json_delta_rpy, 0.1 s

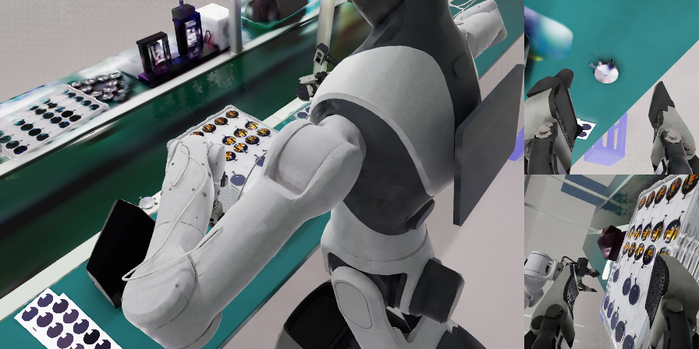R 376 -227 278, 58 82 -1, 34 -25 -91, 59. L 232 293 168, -1 0 -100, -87 -50 1, 58. Camera -237 624 937, 47 -52 -71, -74 -67 0

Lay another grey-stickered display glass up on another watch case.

{"right": {"grip": 0.50}, "left": {"position": {"x": 3.6, "y": -9.2, "z": 5.4}, "rotation": {"roll": 0.1, "pitch": 0.1, "yaw": -1.5}, "grip": 0.50}}
